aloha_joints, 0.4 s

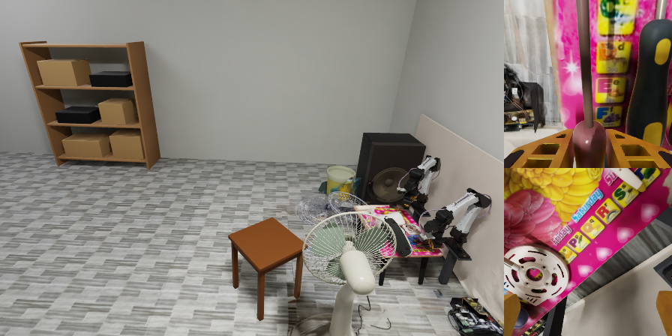R joints 38 79 67 -78 0 82, 175 -102 454, -1 0 -100, -70 -72 1, 93. L joints 14 75 42 -58 4 11, 184 274 360, 0 -6 -100, 4 -100 6, 20. Camera 1353 1783 1640, 0 -90 -43, -100 0 0
[0.236, 1.311, 0.736, -1.014, 0.070, 0.199, 0.21, 0.663, 1.387, 1.175, -1.368, 0.007, 1.439, 0.98]

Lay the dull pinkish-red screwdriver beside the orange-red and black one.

[0.222, 1.392, 0.733, -0.936, 0.069, 0.186, 0.00, 0.663, 1.385, 1.175, -1.368, 0.007, 1.439, 1.00]
